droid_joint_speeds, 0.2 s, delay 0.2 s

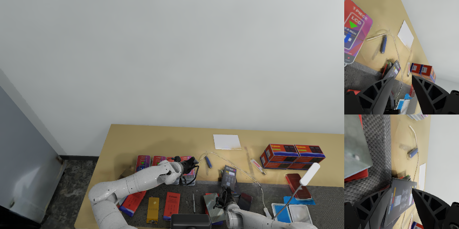R joints -45 -14 -15 -115 4 40 -32, 396 -295 78, 86 1 -51, 51 0 86, 36. L joints 26 -51 -14 -112 -158 -16 39, 462 -83 270, 49 -66 -57, 34 -46 82, 39. Camera -74 69 1292, 68 0 -74, 3 -100 2

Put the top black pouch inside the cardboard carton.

[0.04, -0.01, 0.00, 0.01, 0.00, 0.01, 0.15, 0.51, 0.00, 0.00, 0.00, 0.00, 0.00, 0.00, 0.00, 0.55]
